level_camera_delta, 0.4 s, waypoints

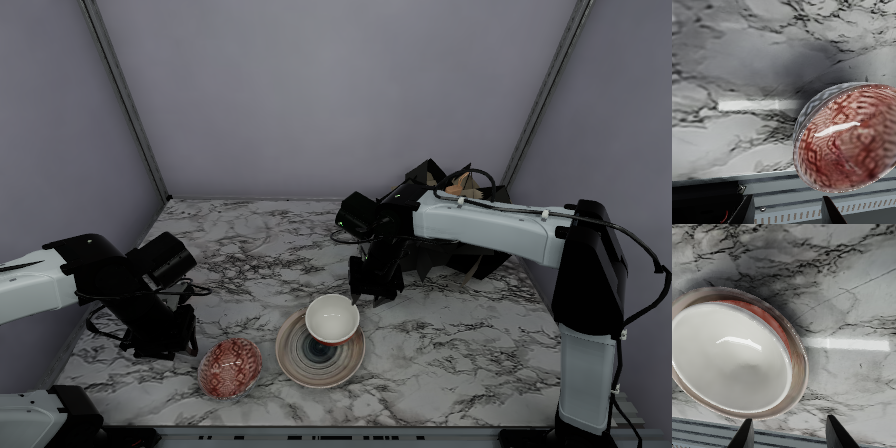R 70 542 402, -18 98 -1, 98 18 -2, 42. L -265 555 294, 19 98 1, 98 -19 8, 41. Camera 668, 1 64 77, 100 -2 0

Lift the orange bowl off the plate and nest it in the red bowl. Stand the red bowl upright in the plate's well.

R493569500499500498500 L517563504499500501501
